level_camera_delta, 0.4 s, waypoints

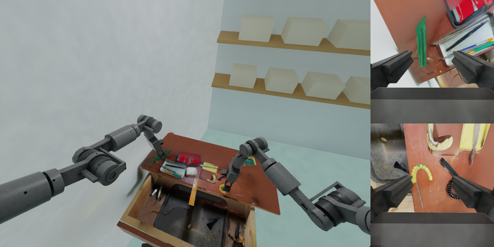R 230 896 423, -6 100 6, 32 -4 95, 74. L -169 860 591, 10 99 12, 65 3 -76, 74. Base. Camera 1122, 0 70 71, 100 1 0

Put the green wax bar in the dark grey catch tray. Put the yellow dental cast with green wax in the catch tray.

R501508473493486493500 B500500500
